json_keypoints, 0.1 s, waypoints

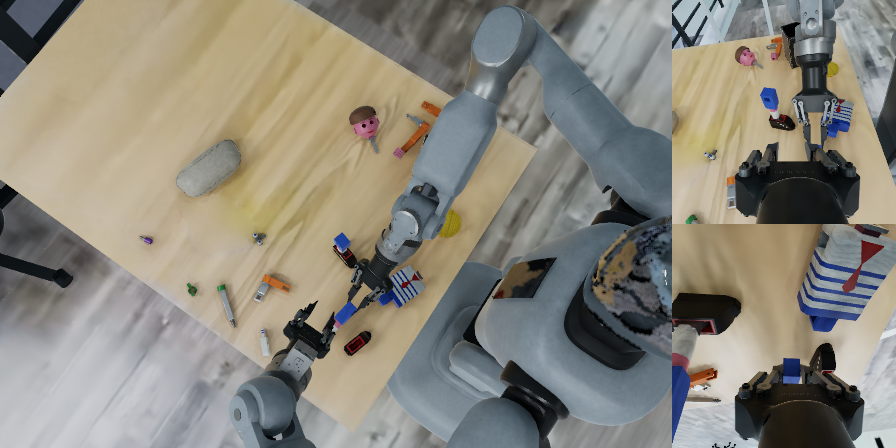R 297 145 53, 3 67 -74, -98 17 11, 24. L 337 196 183, 11 -66 -74, -99 -1 -13, 38. Camera 251 250 1356, 14 -18 -97, -82 -57 -1
{"right": {"points": [292.9, 64.4, 141.9, 318.2, 140.9, 50.3, 275.2, 148.2, 55.0]}, "left": {"points": [324.5, 275.6, 272.1, 308.4, 196.2, 179.0, 366.0, 196.7, 186.7]}}

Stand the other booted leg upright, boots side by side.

{"right": {"points": [299.5, 63.0, 153.7, 308.1, 141.6, 62.9, 289.9, 147.7, 68.6]}, "left": {"points": [320.8, 250.7, 284.2, 307.7, 175.1, 187.8, 363.3, 175.0, 196.7]}}
